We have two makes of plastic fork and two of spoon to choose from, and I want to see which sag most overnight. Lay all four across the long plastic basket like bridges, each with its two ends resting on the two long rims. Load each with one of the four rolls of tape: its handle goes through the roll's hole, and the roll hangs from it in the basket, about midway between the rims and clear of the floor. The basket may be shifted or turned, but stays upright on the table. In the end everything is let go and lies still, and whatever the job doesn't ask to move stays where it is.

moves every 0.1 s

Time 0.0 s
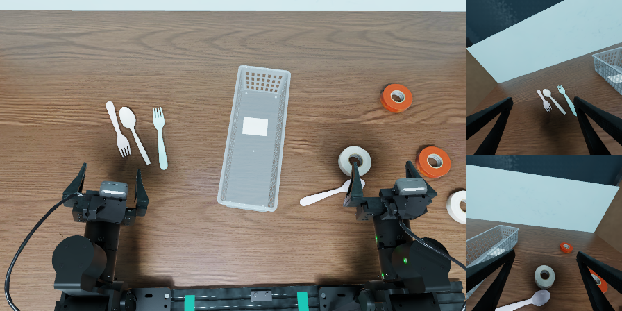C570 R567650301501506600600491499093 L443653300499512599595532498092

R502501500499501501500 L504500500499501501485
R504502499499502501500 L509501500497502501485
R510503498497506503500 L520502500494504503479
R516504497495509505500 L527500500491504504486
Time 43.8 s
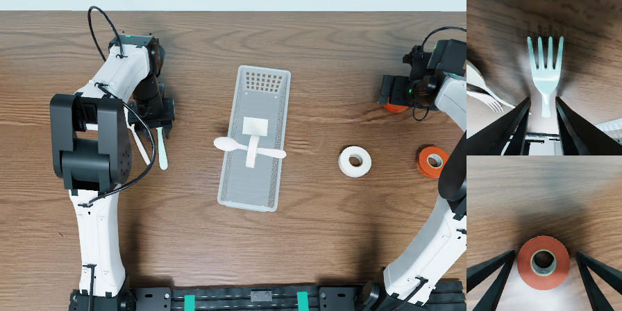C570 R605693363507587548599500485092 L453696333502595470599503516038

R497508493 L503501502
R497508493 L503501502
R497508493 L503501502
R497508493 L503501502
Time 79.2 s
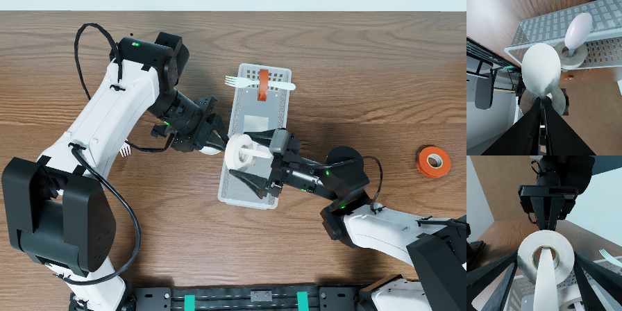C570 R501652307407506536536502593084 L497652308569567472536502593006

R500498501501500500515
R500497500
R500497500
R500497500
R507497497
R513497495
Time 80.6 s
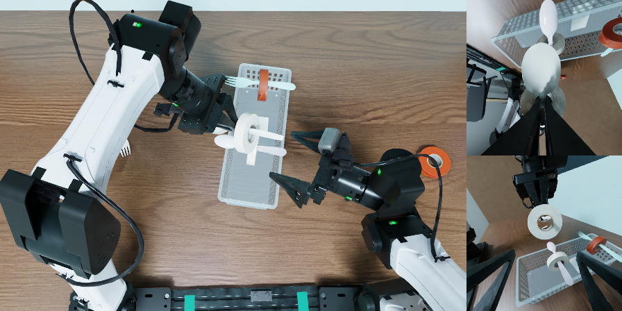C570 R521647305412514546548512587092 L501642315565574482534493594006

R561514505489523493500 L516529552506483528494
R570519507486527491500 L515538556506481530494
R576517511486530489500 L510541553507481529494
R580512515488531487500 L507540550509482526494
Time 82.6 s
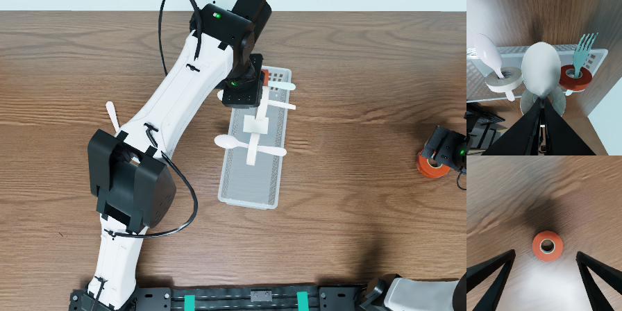C570 R618677317522588542589500455092 L510660339529595507514489598006

R504501498
R504501498
R503501498
R502500499
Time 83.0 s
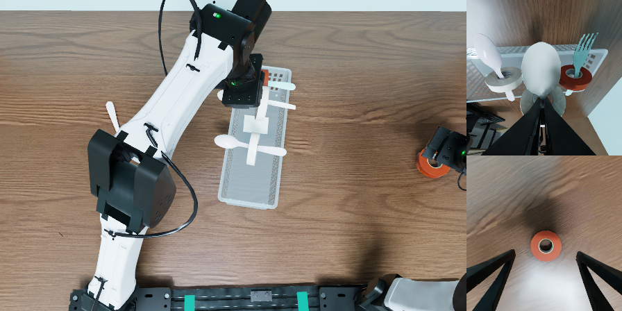C570 R619677316522588542588500453092 L510660339529595507514489598006

hold
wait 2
L500504499
L500508499
L499518497
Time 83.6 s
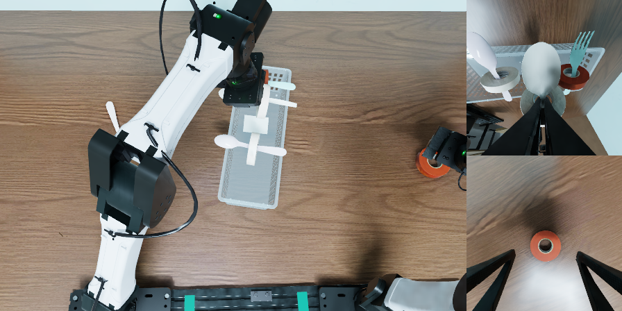C570 R619677316522588542588500453092 L511661340530595509514487598006

L497526493
L497527492
L497523493
L499516495
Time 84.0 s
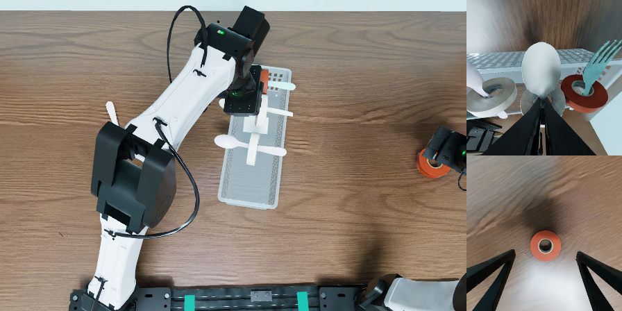C570 R619677316522588542588500453092 L511671340529595507514489598006

L500510495
L500502496
L500502495
L499502494
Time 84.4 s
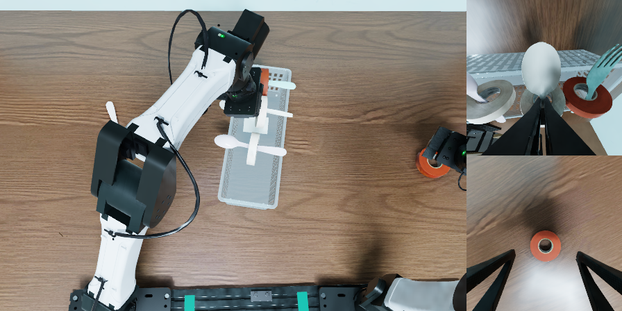C570 R619677316522588542588500453092 L511673341529595508514488598006

L499502494
L499502494
L499502494
L499501494
L499500494
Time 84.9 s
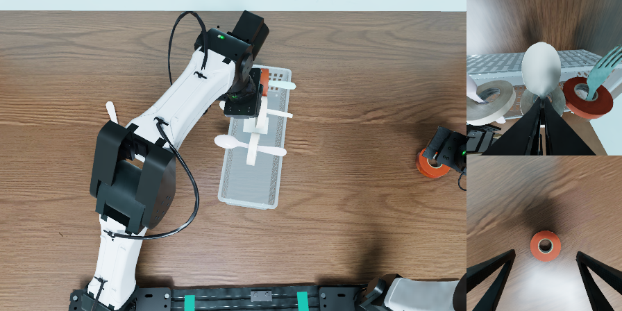C570 R619677316522588542588500453092 L511673340530595508514488598006

L499500495
L500501496
L500500497
L500500498
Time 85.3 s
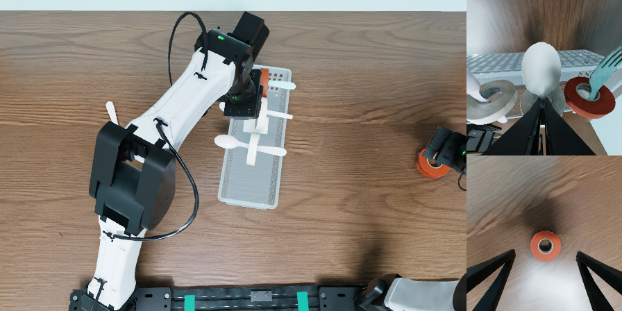C570 R619677316522588542588500453092 L511673340529595508514488598006

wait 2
L500500500500500500536
L500500500500500500536
L500499501500500500523
L500498502
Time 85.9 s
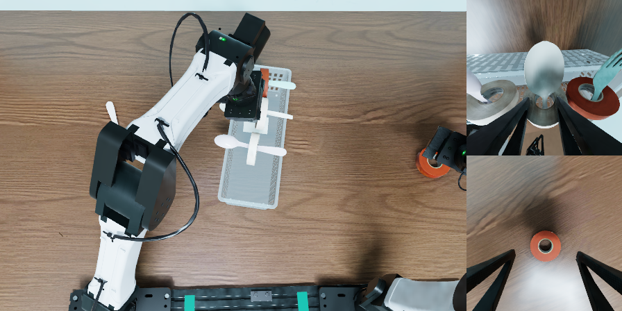C570 R619677316522588542588500453092 L511673339529595507514489598041

L500498503
L500498503
L500498503
L498491502
L497484501
L495474502
